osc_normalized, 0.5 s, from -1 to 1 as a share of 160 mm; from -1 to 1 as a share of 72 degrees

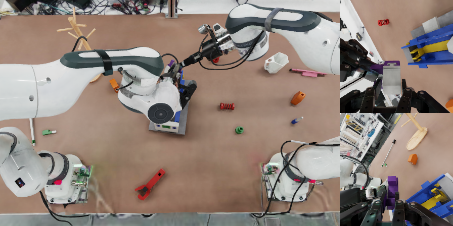R 389 -25 311, -18 84 -52, 62 -32 -72, 17. L 364 18 302, 76 -10 -64, -53 47 -71, 41. Camera -86 22 1039, 34 0 -94, -1 -100 0

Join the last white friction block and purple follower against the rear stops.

[-0.004, 0.004, -0.001, 0.000, 0.002, 0.001, 1.00, -0.091, -0.010, 0.079, -0.003, 0.000, -0.002, 0.04]
